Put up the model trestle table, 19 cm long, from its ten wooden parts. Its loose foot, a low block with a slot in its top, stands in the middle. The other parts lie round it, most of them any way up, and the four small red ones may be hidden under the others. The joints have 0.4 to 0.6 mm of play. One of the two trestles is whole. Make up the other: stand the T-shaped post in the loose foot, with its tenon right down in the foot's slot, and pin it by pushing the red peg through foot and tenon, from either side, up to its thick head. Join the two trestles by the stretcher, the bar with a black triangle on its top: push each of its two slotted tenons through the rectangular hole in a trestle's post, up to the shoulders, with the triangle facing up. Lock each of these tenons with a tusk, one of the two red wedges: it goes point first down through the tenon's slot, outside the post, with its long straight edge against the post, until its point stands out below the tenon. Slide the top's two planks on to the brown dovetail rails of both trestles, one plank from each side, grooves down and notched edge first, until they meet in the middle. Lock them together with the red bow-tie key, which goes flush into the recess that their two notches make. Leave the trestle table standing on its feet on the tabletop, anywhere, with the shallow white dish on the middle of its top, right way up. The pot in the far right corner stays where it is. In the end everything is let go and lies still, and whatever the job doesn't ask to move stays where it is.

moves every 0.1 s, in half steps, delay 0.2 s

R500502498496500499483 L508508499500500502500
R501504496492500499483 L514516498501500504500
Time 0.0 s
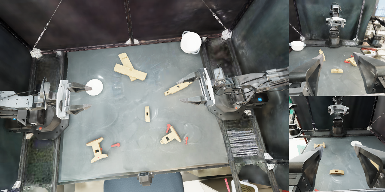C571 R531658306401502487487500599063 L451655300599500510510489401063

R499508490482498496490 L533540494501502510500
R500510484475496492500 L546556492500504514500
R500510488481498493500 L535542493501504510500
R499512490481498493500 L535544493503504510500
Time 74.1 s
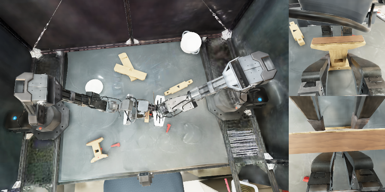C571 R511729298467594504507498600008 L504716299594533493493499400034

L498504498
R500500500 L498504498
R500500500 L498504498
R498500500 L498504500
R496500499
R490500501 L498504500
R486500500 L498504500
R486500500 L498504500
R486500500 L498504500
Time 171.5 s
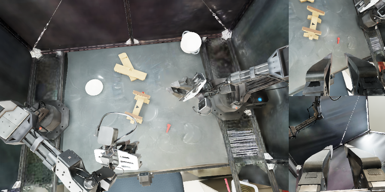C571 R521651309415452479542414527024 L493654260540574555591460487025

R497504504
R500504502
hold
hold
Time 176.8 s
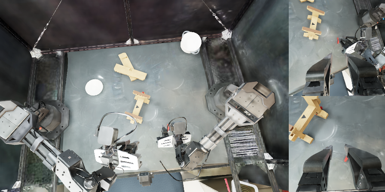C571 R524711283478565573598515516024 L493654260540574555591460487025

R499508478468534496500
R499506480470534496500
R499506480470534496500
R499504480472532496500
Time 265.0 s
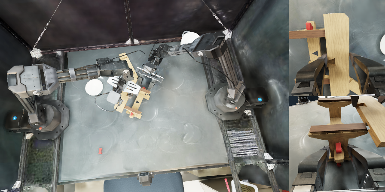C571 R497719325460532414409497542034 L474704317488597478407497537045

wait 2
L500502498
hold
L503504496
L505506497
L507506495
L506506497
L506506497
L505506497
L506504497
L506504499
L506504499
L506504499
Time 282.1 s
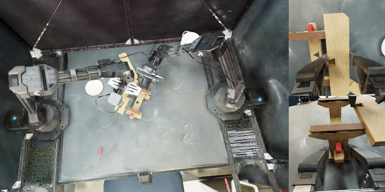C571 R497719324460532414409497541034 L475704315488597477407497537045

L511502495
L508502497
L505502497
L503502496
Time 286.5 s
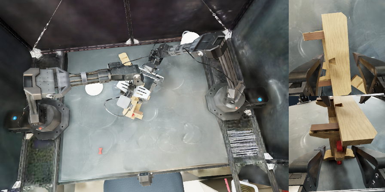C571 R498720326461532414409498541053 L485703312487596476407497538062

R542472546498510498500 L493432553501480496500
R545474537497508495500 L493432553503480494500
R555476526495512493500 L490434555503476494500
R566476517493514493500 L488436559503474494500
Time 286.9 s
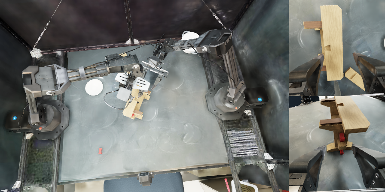C571 R504716333458532415410499544053 L484695319488596476405496531062

R573474512493516493500 L485434565501472492500
R553482511495512495500 L489448549501478492500
R555484508495514495500 L489452549503478494500
R566482503495518495500 L491452553503476496500
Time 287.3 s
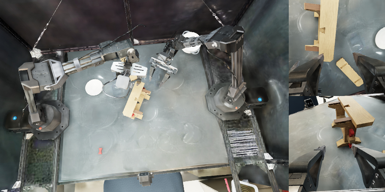C571 R514712335453530417414504551053 L482687329494597475401498516062

R580478507493522493500 L487452565501472496500
R557484508495518495500 L487466553501478496500
R554492501497514495500 L486478557500478498500
R557492494496514497500 L490480561498476500500
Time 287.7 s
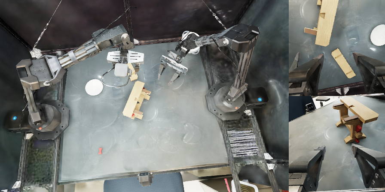C571 R525708336445529421420509559053 L480680339499597476400500502062

R563492495496516497500 L486478571498472500500
R543502494498508500500 L483484580498468502500
R520514489500496500500 L483490582498468502500
R506520483502490502500 L483496578498468502500
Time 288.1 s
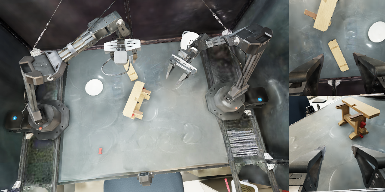C571 R534706336439528426425510566053 L478676350503597476401500487062

R482528481504482503500 L483504578498470500500
R460538482505474505500 L485516577498470500500
R454538485505472505500 L486516569498474500500
R445540490509472507500 L490534555500478500500
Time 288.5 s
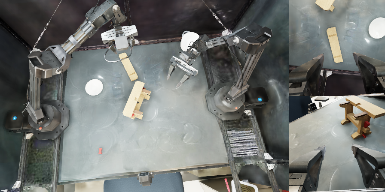C571 R534708333443529423421506561053 L475676364507597476405499468062

R441542492509470507500 L494550544500482500500
R451534491507476505500 L504568517500490500500
R465526493506484503500 L506582497498494502500
R482518500502492502500 L506558489
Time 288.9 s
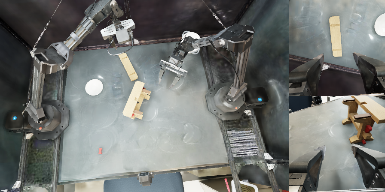C571 R525713331456531416412499547053 L473683374510597477410499457062

R492514503 L506546485
R498510502 L506548483
R500508500 L508532483
R500508500 L511532481
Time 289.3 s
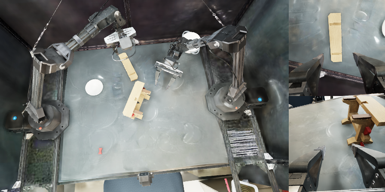C571 R521715331459532415410497542053 L473697374509597476411496454062

R500508500 L513534480
R500506498 L513534480
R500504500 L510518483
L510512483
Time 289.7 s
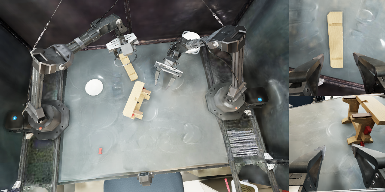C571 R521716331459532414409497542053 L473706373509597476412497453062

L508514483
L508514485
L510514483
L508512483
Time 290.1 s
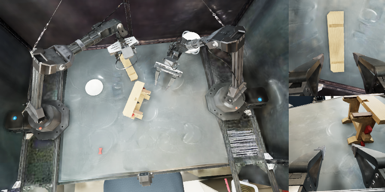C571 R521716331460532414409498542053 L474711372509597477412497453062

L508510485
L508510485
L508512485
L508512485
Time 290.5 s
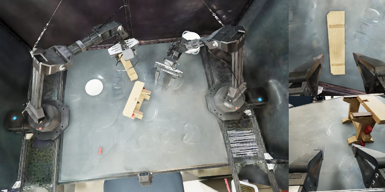C571 R521716331460532414409497542053 L474713371510597477412498453062

L506510485
L506506485
L506506483
L506504485
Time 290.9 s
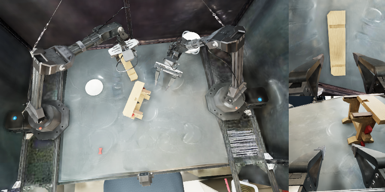C571 R521716331460532414409497542053 L474714371510597478412499453062

L506502485
L506502485
L506502489
L503500494
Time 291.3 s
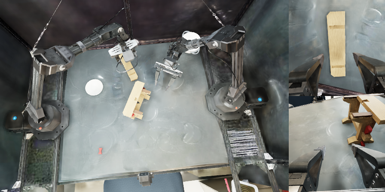C571 R521716331460532414409497542053 L475715371510597477411498454062

hold
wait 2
L500512500
L502528498
L503540496502502500500
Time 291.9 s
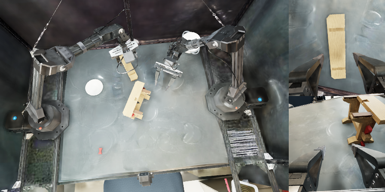C571 R521716331460532414409497542053 L475715369510597477411498455062

L503542494
L503542492
L501536494
L501528496
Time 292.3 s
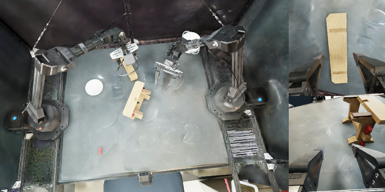C571 R521716331460532414409497542053 L476720369510597478411499455062

L501524496
L501522496
L501522496
L501522494
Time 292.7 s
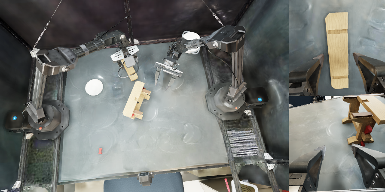C571 R521716331460532414409497542053 L476724369510597478411499455062

L501522494
L501518494
L501510496
L498508498
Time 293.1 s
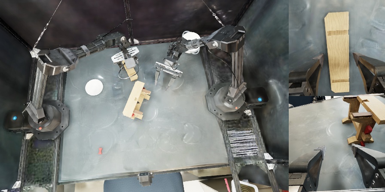C571 R521716331460532414409497542053 L476727368510597478411499455062

L501508496
L501506496
hold
hold
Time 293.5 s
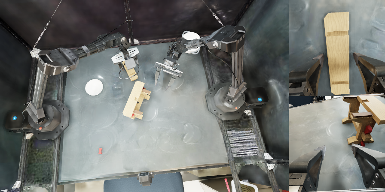C571 R521716331460532414409497542053 L476728368510597478411499455062

hold
hold
L500498502500500498460
L498500502500500500460
L500498502500500498460
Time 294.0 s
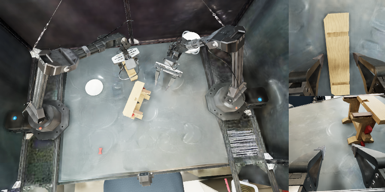C571 R521716331460532414409497542053 L476728368510597478411499455055

L498498502500500500460
L498498502500500500460
L498498502500500500460
L498492502
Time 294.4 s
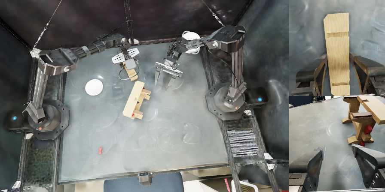C571 R521716331460532414409497542053 L476728367510597478410499455045

R500502498 L498484502
R498502498 L492462499502500502490
L486444496504498503490
L475424490509500505490
L466414481511500506490
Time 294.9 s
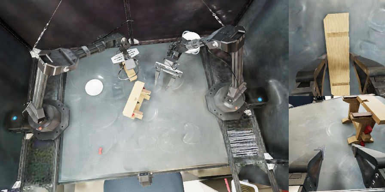C571 R521716331460532414409497542053 L475727367508597477410497456045

L469422479511500506490
L466428471513502508490
L462432467513502510490
L457428464515502510490
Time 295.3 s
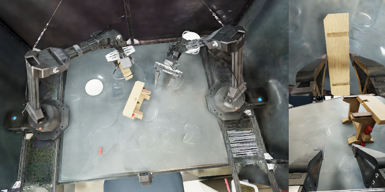C571 R521716331460532414409498542053 L469716364504598481410495456045

L469446474511502508490
R500492500500500500509 L470448472513502506490
R500486500502500502509 L464444469517502508490
R498478500503500505506 L461432460519504509490
